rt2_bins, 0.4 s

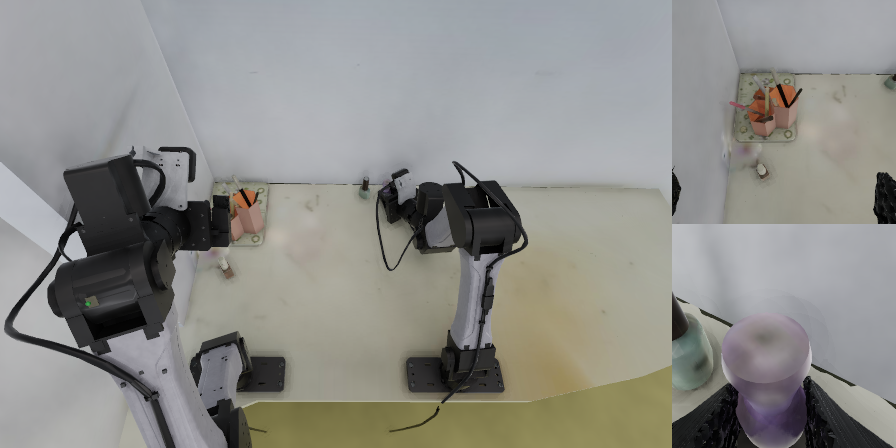R 478 -116 17, 80 48 -36, 52 -86 0, 31. L 169 244 394, 78 0 -63, -1 -100 -1, 94. Camera -141 44 856, 52 -2 -85, 0 -100 3

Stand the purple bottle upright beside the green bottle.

0 128 127 126 128 129 127 122 128 128 128 128 128 128 0
